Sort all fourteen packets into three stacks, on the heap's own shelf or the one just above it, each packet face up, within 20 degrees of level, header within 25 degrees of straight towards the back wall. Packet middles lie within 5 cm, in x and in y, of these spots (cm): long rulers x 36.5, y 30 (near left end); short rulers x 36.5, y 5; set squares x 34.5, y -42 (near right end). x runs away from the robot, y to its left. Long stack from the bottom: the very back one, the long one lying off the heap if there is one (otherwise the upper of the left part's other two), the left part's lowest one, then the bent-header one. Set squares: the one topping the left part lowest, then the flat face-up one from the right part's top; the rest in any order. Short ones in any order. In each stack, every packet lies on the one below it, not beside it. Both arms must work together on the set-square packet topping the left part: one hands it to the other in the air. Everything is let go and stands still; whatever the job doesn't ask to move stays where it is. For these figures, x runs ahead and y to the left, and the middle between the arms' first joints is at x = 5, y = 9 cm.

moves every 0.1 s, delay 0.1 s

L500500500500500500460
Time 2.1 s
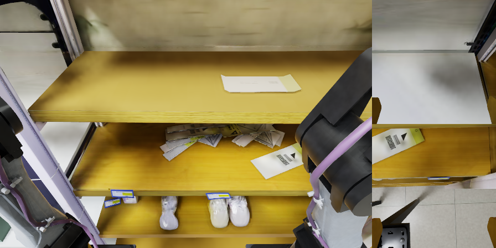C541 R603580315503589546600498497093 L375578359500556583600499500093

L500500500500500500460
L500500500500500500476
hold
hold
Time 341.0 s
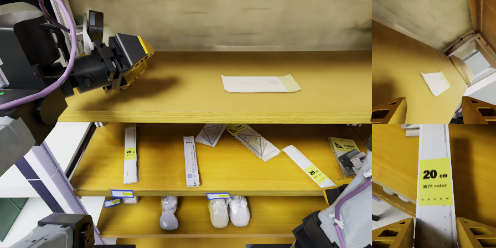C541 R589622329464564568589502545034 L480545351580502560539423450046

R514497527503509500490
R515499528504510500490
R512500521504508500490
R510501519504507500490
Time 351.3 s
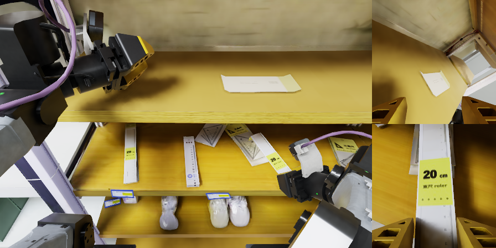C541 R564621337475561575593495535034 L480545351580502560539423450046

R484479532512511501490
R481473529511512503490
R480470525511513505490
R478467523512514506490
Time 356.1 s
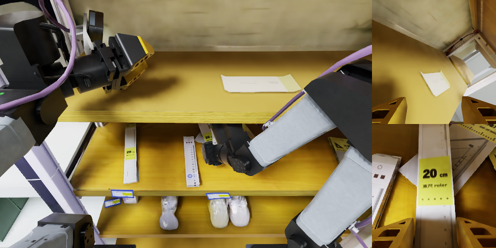C541 R520629368483566573597499523034 L480545351580502560539423450046

hold
hold
R503500498
R507500496
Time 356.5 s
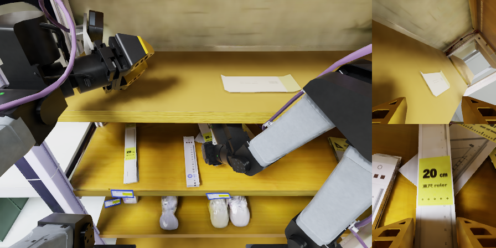C541 R520629368483566573597499523034 L480545351580502560539423450046

R512499493
R516499490
R519498486
R520497486501501498490
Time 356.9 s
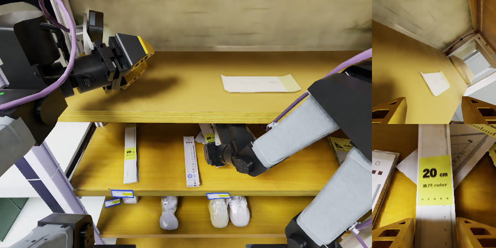C541 R522629366480567572597502524034 L480545351580502560539423450046

R518495485
R517495485501501497490
R514495483501501497490
R512495482501501497490
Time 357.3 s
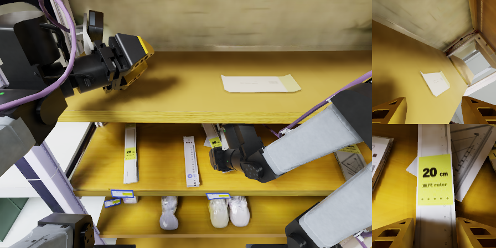C541 R525630361480568570597503525034 L480545351580502560539423450046

R509496481502501497490
R507496481502502497490
R504496482502502497490
R504495482502503498490
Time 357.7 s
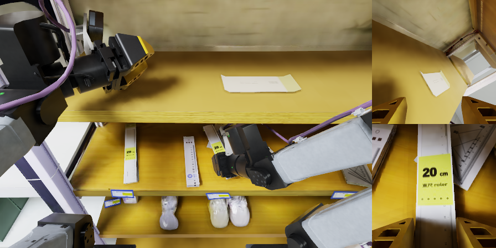C541 R526629356479570569596502527034 L480545351580502560539423450046

R505496483503504498490
R506496483503505498490
R506496484503506498490
R506496484503506498490
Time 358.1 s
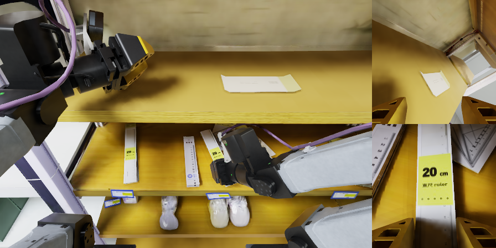C541 R525629349478570567596502529034 L480545351580502560539423450046

R507496484503506498490
R507496485504506498490
R507496485504506498490
R507496486504507498490
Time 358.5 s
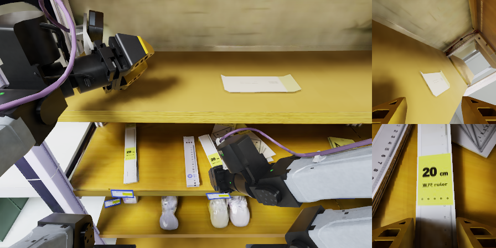C541 R523629343478571567596502529034 L480545351580502560539423450046

R508496486504507498490
R508496487504507498490
R510496493505507499490
R510496494505507499490
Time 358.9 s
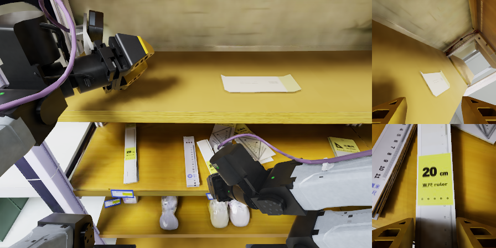C541 R522629338479572566596501529034 L480545351580502560539423450046

R509495495505506499490
R508494494505506499490
R508495497505505500490
R508494497505505500490
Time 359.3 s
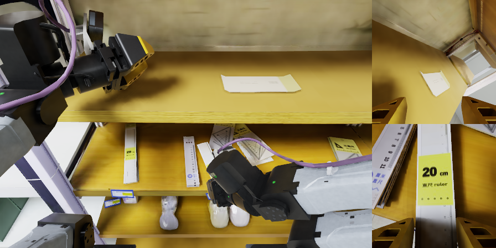C541 R521629335480572567596501528034 L480545351580502560539423450046

R507494497505505500490
R507495495505505500490
R506494497505505500490
R507494500505504500490
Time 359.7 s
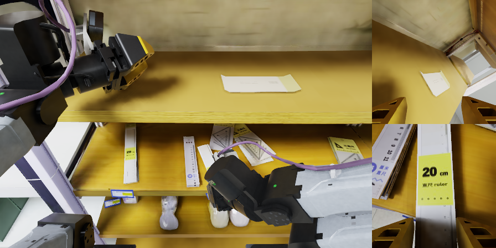C541 R521629332481572567596501527034 L480545351580502560539423450046

R507494502505504500490
R506494503505504500490
R506494504505504500490
R506494504505504500490
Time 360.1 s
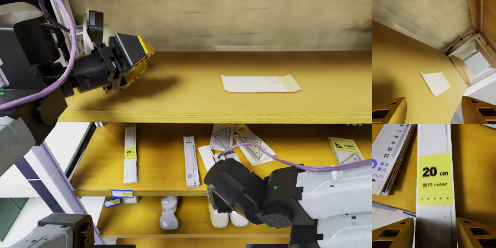C541 R522629332481572567596501527034 L480545351580502560539423450046

R505494504505503500490
R503494505504503501490
R501495504504502501490
R499495504503501502490
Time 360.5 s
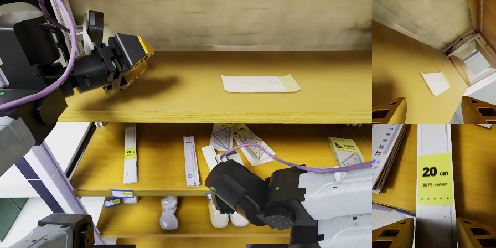C541 R524629331484572568597498525034 L480545351580502560539423450046

R497495504503501503490
R496495504502500503490
R496496503502500503490
R495496503502500503490
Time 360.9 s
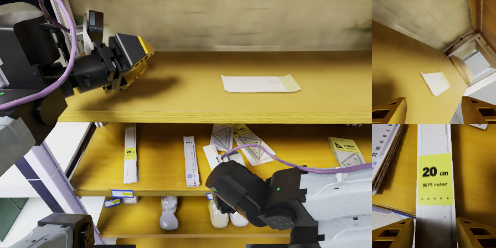C541 R524628332485571569597497524034 L480545351580502560539423450046

R495496502
R496497502
R498498501
R498499501
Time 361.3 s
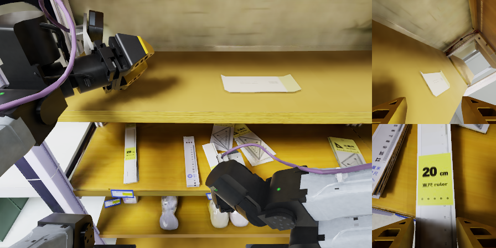C541 R524628332484570570597499524034 L480545351580502560539423450046

hold
hold
hold
hold
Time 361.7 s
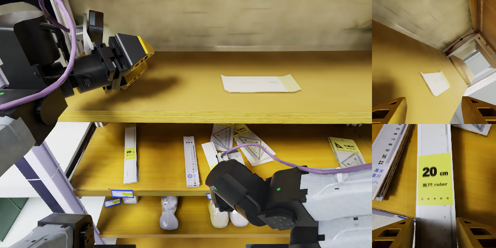C541 R523627333483569570597500524034 L480545351580502560539423450046

R500496500
R499492500
R499485500
R499479500
R498474500
R499475499
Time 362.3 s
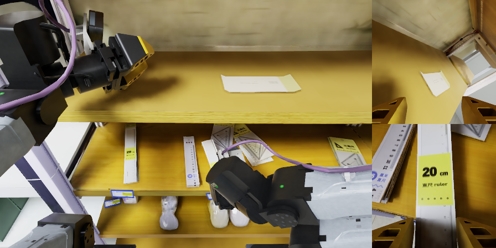C541 R523624333482568571597501524034 L480545351580502560539423450046

R495479511504504498490
R490481523510508499490
R478483528512511500490
R466482530513512502490
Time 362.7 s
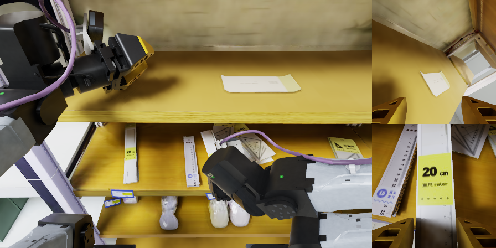C541 R521619336486565574598498520034 L480545351580502560539423450046

R464477526513511506490
R458478519510508508490
R455482513506505508490
R453489510502504505490
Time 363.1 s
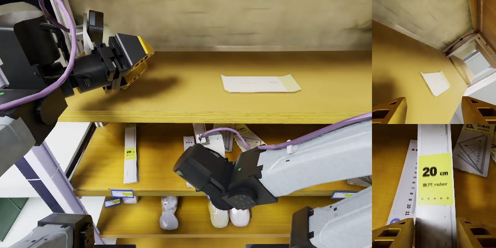C541 R511617342493559580599495512034 L480545351580502560539423450046

R453493510501502504490
R454495512500501502490
R457497512500499501490
R456497513
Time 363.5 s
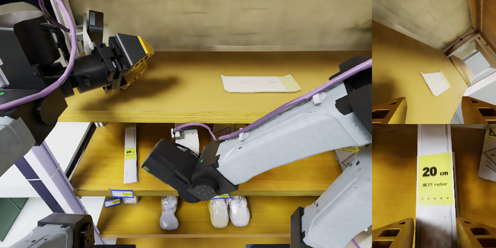C541 R497616346493559581599497511034 L480545351580502560539423450046

R455498513500497501490
R457499511500496500490
R456499509501496500490
R453499506501496498490
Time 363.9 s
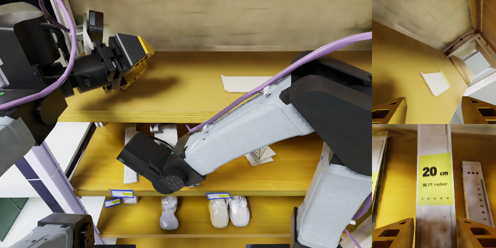C541 R484615350491558581599499512034 L480545351580502560539423450046

R460500503501497498490
R462500503502497498490
R466502504502498496490
R465504508503498496490
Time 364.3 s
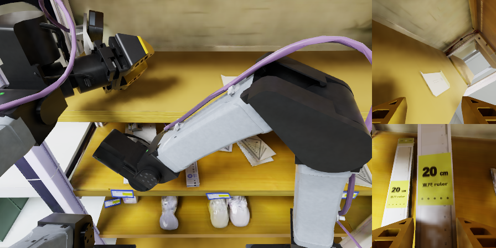C541 R471615352487556582599501515034 L480545351580502560539423450046

R466506509503498496490
R473507510503498496490
R475507511503498497490
R479504510502498498490
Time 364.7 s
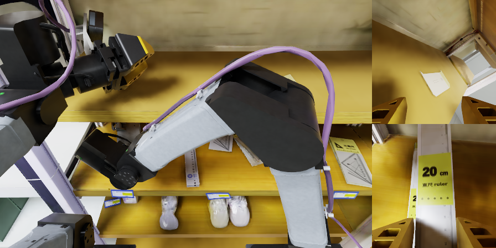C541 R461616354486554583599500516034 L480545351580502560539423450046

R481503510502498498490
R487502507
R491503505
R494508503499499498490
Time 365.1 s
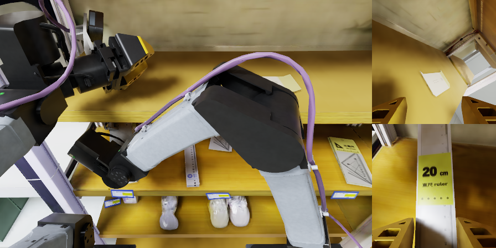C541 R457616356485553583598500518034 L480545351580502560539423450046

R495513503498499498490
R495517503496499497490
R495520502495499497490
R495516502495499498490
